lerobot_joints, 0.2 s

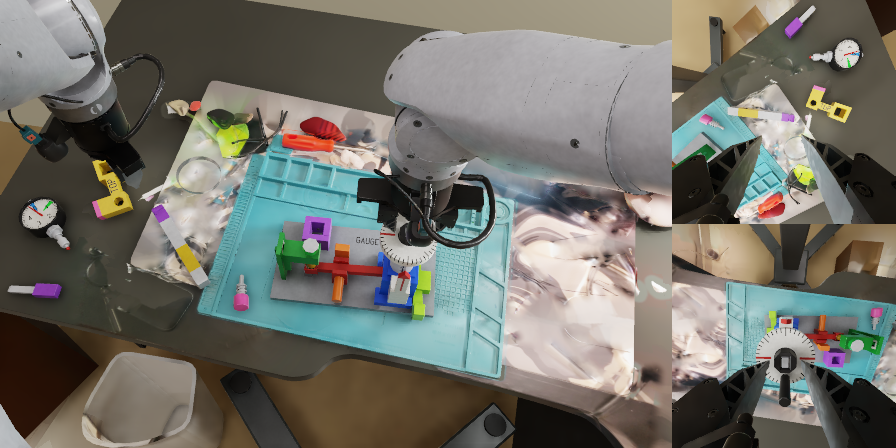R joints 41 -93 -57 -88 24 -36 39, 413 -5 191, 2 0 -100, -6 100 0, 36. L joints -41 -57 88 -75 89 -34 47, 455 393 169, -1 0 -100, 62 78 -1, 46. Camera 83 40 790, 47 7 -88, 16 -99 0
{"right_j1.pos": 41.4, "right_j2.pos": -92.7, "right_j3.pos": -56.7, "right_j4.pos": -88.1, "right_j5.pos": 24.1, "right_j6.pos": -35.5, "right_j7.pos": 39.1, "right_grip.pos": 44, "left_j1.pos": -40.5, "left_j2.pos": -57.0, "left_j3.pos": 87.7, "left_j4.pos": -74.6, "left_j5.pos": 89.3, "left_j6.pos": -34.4, "left_j7.pos": 46.8, "left_grip.pos": 55}

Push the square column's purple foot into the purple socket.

{"right_j1.pos": 42.6, "right_j2.pos": -92.4, "right_j3.pos": -56.5, "right_j4.pos": -88.1, "right_j5.pos": 25.1, "right_j6.pos": -36.5, "right_j7.pos": 40.0, "right_grip.pos": 46, "left_j1.pos": -41.5, "left_j2.pos": -55.6, "left_j3.pos": 87.2, "left_j4.pos": -77.4, "left_j5.pos": 85.5, "left_j6.pos": -36.5, "left_j7.pos": 41.1, "left_grip.pos": 56}
